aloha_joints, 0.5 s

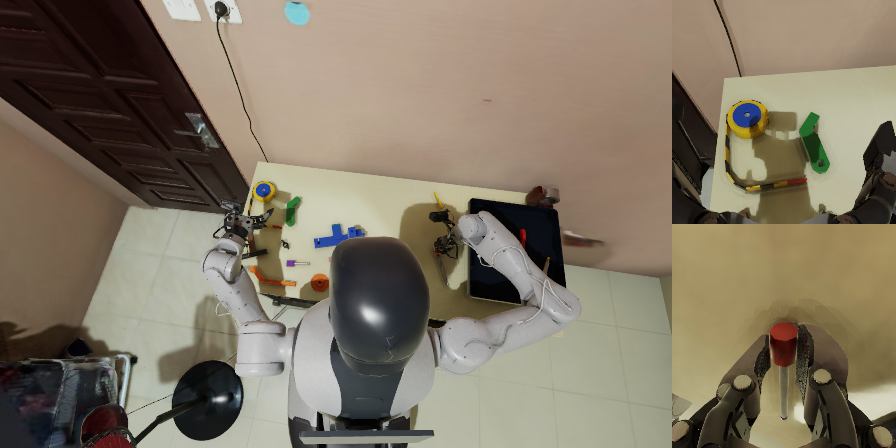R joints -9 -16 -2 -97 10 8 68, 355 -342 29, -4 26 -96, 21 -94 -26, 19. L joints 83 -85 -123 -127 50 -33 -62, 457 339 256, 93 -27 -24, -28 -96 1, 121. Camera 26 56 1227, 34 1 -94, -1 -100 -1
[1.448, -1.487, -2.144, -2.220, 0.878, -0.578, -1.078, 1.00, -0.150, -0.274, -0.041, -1.696, 0.172, 0.136, 1.193, 0.16]

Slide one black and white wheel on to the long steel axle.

[1.448, -1.487, -2.144, -2.220, 0.878, -0.578, -1.078, 1.00, -0.082, -0.045, 0.006, -1.898, 0.201, 0.162, 1.281, 0.00]
